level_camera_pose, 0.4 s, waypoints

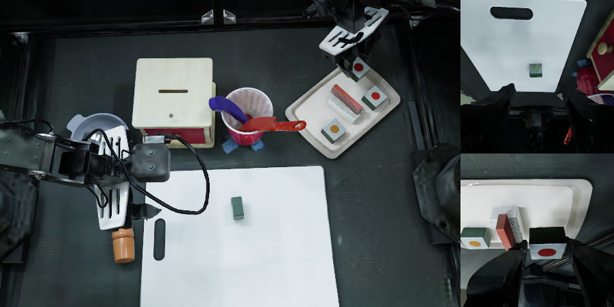R 258 794 492, 22 94 -26, 76 0 65, 36. L -126 703 200, 52 86 3, -7 0 100, 57. Camera 866, 0 94 35, 100 0 0
R564698373522594474576500565036 L468676300552586503493500600057

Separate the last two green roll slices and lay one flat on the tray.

R565702374522594473577500563025 L468676300551586503494500600058
